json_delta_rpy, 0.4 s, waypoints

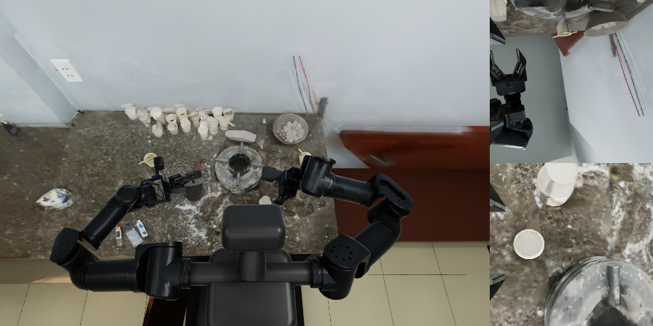R 337 -117 125, 4 34 -94, 99 -16 -2, 63. L 374 176 215, 30 -95 5, -17 0 99, 76. Camera -96 18 1245, 46 0 -89, 0 -100 0

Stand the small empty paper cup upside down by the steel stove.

{"right": {"position": {"x": 3.6, "y": -86.7, "z": 27.8}, "rotation": {"roll": -0.2, "pitch": -0.8, "yaw": -0.5}, "grip": 0.60}, "left": {"position": {"x": 0.0, "y": -0.1, "z": 0.0}, "rotation": {"roll": -0.1, "pitch": 0.1, "yaw": 0.0}}}
